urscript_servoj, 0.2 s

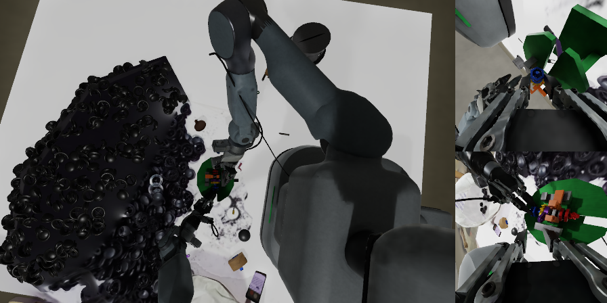R joints 30 51 -133 116 122 18 -5, 256 -72 212, 11 63 -77, 37 -74 -56, 34. L joints -5 -64 107 -65 82 0 -57, 296 -21 173, -39 -82 -42, 64 8 -76, 26. Camera 246 -89 1187, 2 -12 -99, -99 -16 0
servoj([0.5295, 0.8972, -2.3144, 2.0219, 2.1340, 0.3071, -0.0953]) # right
rq_move(170) # right
servoj([-0.0823, -1.1165, 1.8607, -1.1276, 1.4383, -0.0064, -0.9910]) # left
rq_move(190) # left

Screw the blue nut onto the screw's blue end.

rq_move(169) # right
servoj([0.0023, -1.1916, 1.8456, -0.9242, 1.3755, -0.1070, -1.1913]) # left
rq_move(255) # left
